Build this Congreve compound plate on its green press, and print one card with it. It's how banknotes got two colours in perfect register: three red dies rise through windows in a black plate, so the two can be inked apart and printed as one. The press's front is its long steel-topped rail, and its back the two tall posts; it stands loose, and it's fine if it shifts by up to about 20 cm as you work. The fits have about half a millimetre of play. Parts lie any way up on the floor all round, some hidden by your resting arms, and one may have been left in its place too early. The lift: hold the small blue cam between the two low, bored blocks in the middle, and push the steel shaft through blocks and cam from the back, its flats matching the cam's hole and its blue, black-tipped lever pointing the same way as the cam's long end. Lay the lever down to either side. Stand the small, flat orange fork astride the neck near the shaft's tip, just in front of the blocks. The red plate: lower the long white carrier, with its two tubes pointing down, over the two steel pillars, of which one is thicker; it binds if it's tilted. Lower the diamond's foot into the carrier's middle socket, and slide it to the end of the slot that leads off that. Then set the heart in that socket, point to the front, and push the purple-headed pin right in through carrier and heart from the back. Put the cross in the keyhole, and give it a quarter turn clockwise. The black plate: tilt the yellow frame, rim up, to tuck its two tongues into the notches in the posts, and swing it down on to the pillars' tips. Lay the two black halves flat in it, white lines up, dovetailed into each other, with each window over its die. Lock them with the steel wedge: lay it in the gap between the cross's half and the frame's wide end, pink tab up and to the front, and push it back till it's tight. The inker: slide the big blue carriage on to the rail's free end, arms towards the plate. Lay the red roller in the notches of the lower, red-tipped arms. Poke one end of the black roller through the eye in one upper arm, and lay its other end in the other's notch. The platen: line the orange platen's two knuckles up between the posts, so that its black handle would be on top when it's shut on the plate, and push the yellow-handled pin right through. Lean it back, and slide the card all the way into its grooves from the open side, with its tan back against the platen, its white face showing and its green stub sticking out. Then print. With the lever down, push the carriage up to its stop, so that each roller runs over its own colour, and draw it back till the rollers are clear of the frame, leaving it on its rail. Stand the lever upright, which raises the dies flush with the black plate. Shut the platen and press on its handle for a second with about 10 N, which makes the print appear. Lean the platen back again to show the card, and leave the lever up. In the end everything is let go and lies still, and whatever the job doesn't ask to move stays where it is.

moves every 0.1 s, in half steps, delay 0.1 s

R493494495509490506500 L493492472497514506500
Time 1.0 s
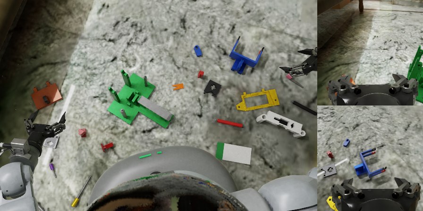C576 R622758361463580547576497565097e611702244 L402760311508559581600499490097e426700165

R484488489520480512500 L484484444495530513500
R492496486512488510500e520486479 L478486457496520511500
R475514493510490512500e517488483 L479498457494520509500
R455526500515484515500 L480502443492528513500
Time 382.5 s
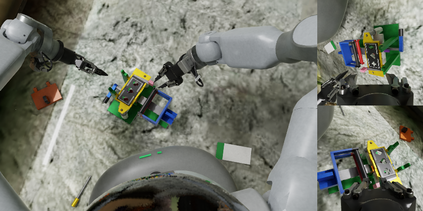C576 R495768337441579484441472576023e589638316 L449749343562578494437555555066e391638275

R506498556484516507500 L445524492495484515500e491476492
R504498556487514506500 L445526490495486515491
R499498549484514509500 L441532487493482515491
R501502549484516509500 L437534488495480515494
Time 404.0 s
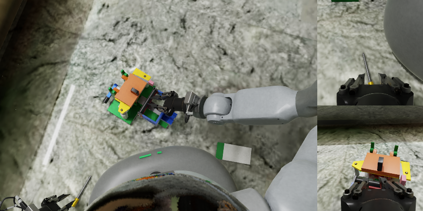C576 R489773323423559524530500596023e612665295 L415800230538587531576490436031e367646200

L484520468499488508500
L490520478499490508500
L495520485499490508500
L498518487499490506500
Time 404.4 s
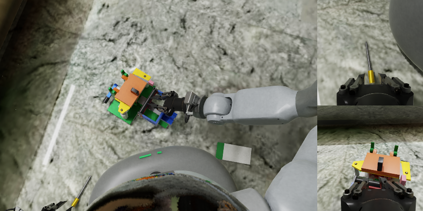C576 R489773323423559524530500596023e612665295 L411804225529589534582495443031e368649199

L498514489499492506500
L496514489499494506500
L498512491501494504500e504512489
L498512489499494504500e504514489
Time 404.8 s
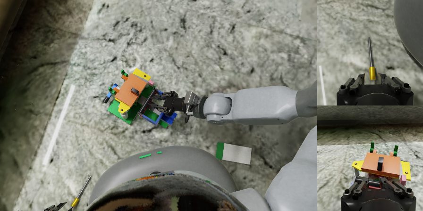C576 R489773323423559524530500596023e612665295 L411807223523591536585499447031e368652199

L495512493499494506500
L498506502
L504502499
hold
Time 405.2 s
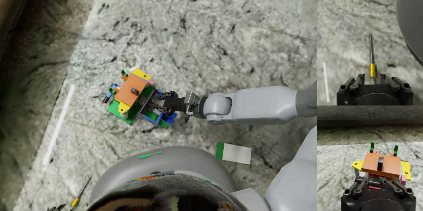C576 R489773323423559524530500596023e612665295 L410809222520591536587501450031e369654198

hold
L507520505500500498500
L512538510503502496500
L512542514
L503536515
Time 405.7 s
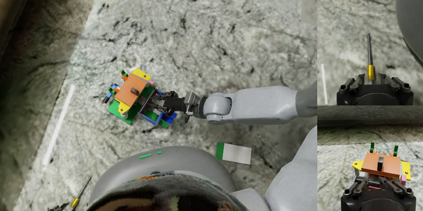C576 R489773323423559524530500596023e612665295 L412814223521591536586500450031e370658198

L502524513500500500494
L500514510500500500494
L499508506
L501508506
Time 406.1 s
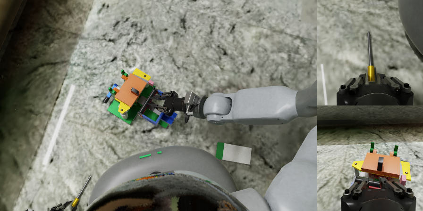C576 R489773323423559524530500596023e612665295 L413818225521591536586500449027e371662199

L501506504500500500474
L499502504500500500475
L499500504500500500484
L499500504500500500485
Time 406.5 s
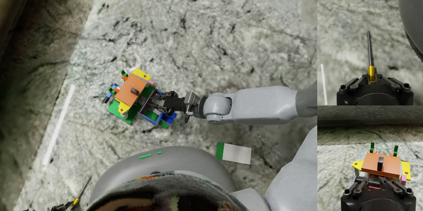C576 R489773323423559524530500596023e612665295 L413819225521591536586500449016e372663199

L499500504500500500485
hold
L499488504
L500474502
L500452502
L500436502
L503456505
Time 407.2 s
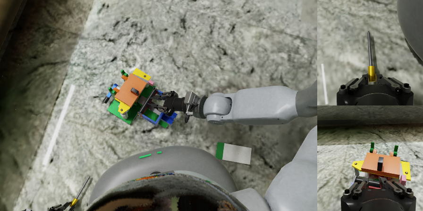C576 R489773323423559524530500596023e612665295 L412813225521591536586500449016e370658199

L506484503
L506498503
hold
hold
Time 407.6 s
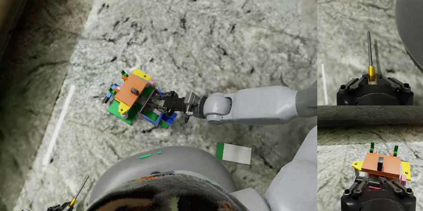C576 R489773323423559524530500596023e612665295 L413809225521591536586500449016e369654198

L503474517498490510490
L506448532496478522490
L525432564500476524490
L537434584502480523490
L534446590503488519490
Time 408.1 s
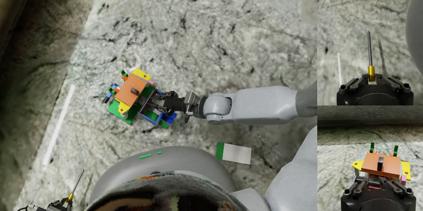C576 R489773323423559524530500596023e612665295 L412800232500594535591514461016e368651199

L534460580504496513490
L525466572502498513490
L516480544501498506490
L517480550503500505490
